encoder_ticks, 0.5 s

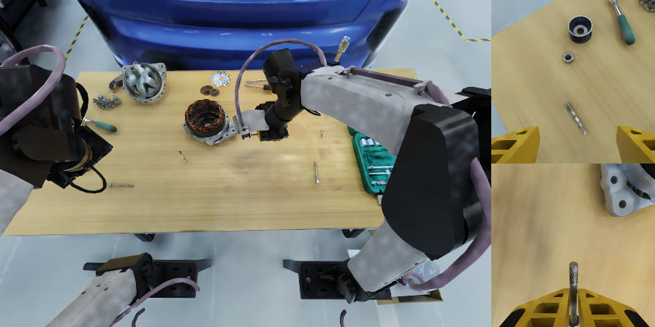R joints 22 110 81 -45 -14 -83, 373 -36 80, 15 32 -93, 94 25 23, 4. L joints 9 63 55 -55 -31 -40, 235 354 195, 31 57 -76, 84 -53 -6, 54. Camera 59 5 557, 41 0 -91, 1 -100 0
2295,3303,2970,1531,1891,1108,4,2147,2767,2676,1424,1697,1595,54

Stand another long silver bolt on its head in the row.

2340,3188,2785,1813,1741,1412,0,2074,2941,2558,1509,1498,1193,36
